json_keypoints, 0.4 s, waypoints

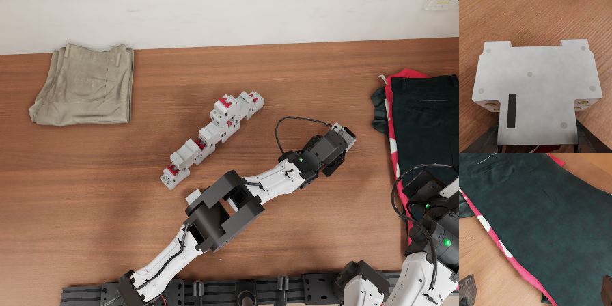R 191 -435 201, 54 -54 -65, -70 -72 1, 89. L 370 -271 21, 50 -56 -65, -75 -67 0, 43. Camera 28 24 904, 36 0 -93, -4 -100 -1
{"right": {"points": [126.1, -370.9, 278.3, 229.1, -396.5, 200.3, 153.0, -474.3, 201.3]}, "left": {"points": [309.5, -203.9, 99.6, 346.4, -292.4, 20.9, 393.5, -250.4, 21.0]}}

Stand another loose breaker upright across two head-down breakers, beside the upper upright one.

{"right": {"points": [125.1, -370.5, 278.2, 228.5, -396.4, 201.0, 153.0, -473.8, 201.6]}, "left": {"points": [301.3, -189.0, 151.4, 343.1, -272.5, 71.6, 381.6, -237.1, 71.9]}}
